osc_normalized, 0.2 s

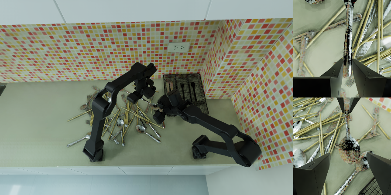R 233 -71 111, 47 57 -67, 77 -64 0, 56. L 325 34 95, 1 7 -100, -78 62 4, 11. Camera -192 -15 896, 54 1 -84, -2 -100 -3

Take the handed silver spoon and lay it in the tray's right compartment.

[0.012, 0.009, -0.012, 0.000, 0.001, -0.001, -0.31, 0.000, 0.000, 0.000, 0.000, 0.000, 0.000, 1.00]
